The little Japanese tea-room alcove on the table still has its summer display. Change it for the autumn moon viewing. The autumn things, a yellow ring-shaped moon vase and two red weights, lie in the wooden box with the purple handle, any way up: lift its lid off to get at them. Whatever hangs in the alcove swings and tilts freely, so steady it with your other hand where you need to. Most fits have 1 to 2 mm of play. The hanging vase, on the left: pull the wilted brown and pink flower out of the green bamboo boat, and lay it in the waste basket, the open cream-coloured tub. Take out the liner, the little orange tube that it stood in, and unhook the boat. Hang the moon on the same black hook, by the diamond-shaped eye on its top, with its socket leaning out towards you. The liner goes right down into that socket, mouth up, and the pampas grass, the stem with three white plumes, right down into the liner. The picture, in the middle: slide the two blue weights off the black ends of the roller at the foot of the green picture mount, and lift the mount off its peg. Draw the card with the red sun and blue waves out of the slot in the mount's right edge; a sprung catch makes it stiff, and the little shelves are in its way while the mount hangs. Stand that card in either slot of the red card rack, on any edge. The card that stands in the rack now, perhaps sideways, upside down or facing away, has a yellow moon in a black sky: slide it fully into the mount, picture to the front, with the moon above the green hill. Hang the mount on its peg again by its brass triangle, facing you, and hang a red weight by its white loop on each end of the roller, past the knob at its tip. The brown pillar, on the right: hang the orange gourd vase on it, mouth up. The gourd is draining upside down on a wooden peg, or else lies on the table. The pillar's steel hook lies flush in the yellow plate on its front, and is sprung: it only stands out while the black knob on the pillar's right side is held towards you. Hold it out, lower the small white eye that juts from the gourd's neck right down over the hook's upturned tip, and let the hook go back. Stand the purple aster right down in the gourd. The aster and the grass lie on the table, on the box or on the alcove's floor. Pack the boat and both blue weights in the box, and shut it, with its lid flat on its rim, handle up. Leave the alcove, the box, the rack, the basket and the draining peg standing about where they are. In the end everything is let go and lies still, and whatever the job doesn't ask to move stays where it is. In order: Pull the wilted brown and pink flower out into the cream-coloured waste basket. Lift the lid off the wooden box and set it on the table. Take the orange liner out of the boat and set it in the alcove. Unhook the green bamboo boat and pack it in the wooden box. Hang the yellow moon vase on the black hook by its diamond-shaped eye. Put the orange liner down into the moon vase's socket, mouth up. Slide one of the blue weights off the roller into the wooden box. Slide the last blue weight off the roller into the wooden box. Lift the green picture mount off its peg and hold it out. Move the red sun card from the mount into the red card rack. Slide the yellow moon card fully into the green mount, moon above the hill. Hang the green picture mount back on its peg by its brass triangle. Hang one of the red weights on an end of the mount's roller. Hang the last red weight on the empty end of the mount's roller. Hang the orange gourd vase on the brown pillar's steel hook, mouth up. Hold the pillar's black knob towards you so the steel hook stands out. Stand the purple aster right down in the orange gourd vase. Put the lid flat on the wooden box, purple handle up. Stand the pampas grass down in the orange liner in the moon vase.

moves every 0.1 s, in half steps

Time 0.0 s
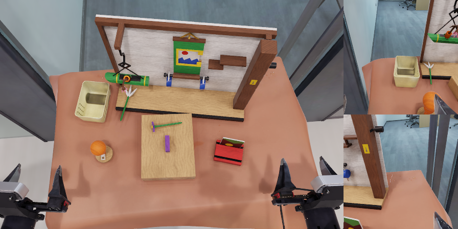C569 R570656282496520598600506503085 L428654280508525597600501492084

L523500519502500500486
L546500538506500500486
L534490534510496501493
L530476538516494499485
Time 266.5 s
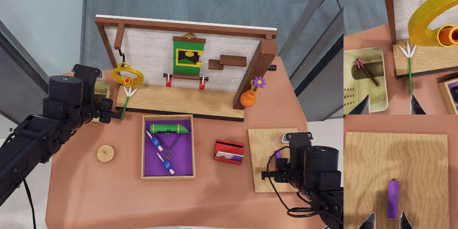C569 R573689290500588547600498504025 L454668327515581556596502472038

R504512502494508498500
R502506502496504498500
hold
hold
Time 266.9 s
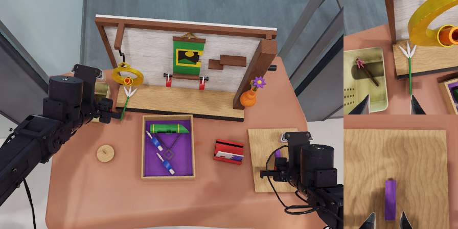C569 R574691290503589546600496501025 L454668327515581556596502472038

hold
hold
hold
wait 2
R500516506
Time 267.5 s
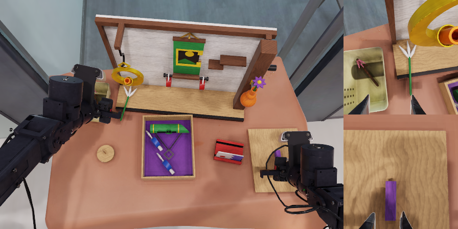C569 R573691290503589545600496501025 L454668327515581556596502472038

R499530516
R499528520
R501522520504502500500
R501516516
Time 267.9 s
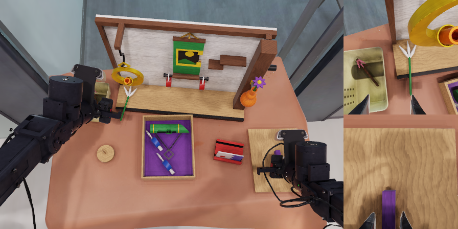C569 R573697293503590544600496501025 L454668327515581556596502472038

R499512514
R499506510
R500502508
R500500506502500500475
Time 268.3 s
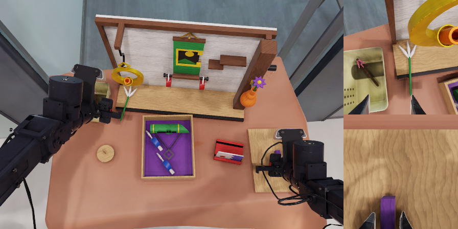C569 R573698294503590544600497501019 L454668327515581556596502472038

R500498504502500500475
R502498502502500500488
R502498502502500500488
R500498502502500500488
R500490502
R500482502
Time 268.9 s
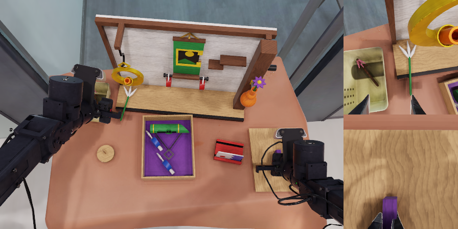C569 R573697294503589545600497501012 L454668327515581556596502472038

R500466500
R500452500
R500466498
R500490494
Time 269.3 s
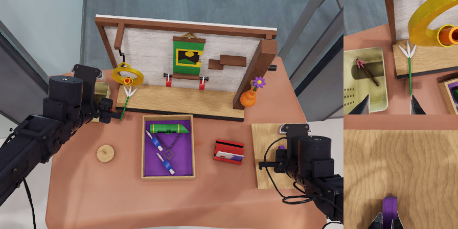C569 R573690295503589546600497501012 L454668327515581556596502472038

R502502492
hold
hold
hold
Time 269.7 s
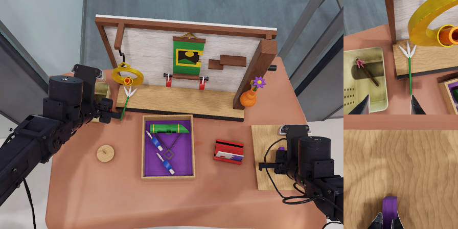C569 R573691294503589545600497501012 L454668327515581556596502472038

R494464500
R488428501
R462438506
R440472499
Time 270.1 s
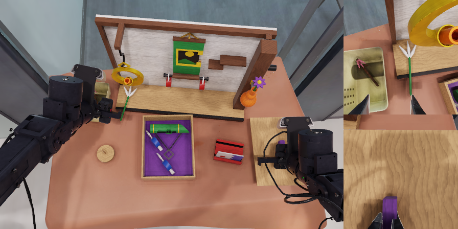C569 R568680296502588547600496502012 L454668327515581556596502472038

R430492496494502502490
R456492502
R454492508
R442496507
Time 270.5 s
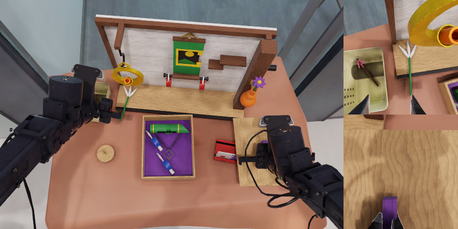C569 R556679296502589545600497502012 L454668327515581556596502472038

R427496508
R454496506
R456496508
R443496509
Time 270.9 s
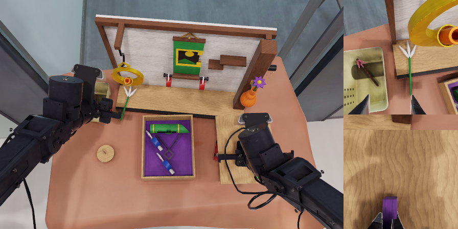C569 R545679297502589545600497502012 L454668327515581556596502472038

R427496508
R454498506
R456498506500504500490
R445496509
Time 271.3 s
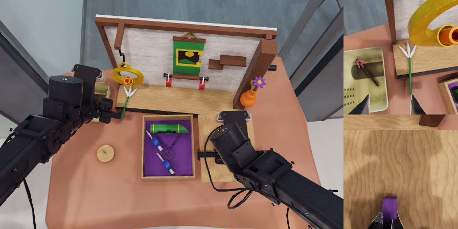C569 R535678298502590544600497502012 L454668327515581556596502472038

R427496508
R454498506
R458498506
R445498509
